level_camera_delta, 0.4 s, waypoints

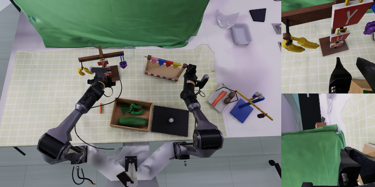R 338 860 439, 23 34 91, -7 94 -33, 17. L -151 873 358, 4 80 59, 100 0 -7, 41. Camera 1045, 5 95 30, 100 -6 0

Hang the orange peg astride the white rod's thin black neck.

R500500500500500500494 L459591438437486503506
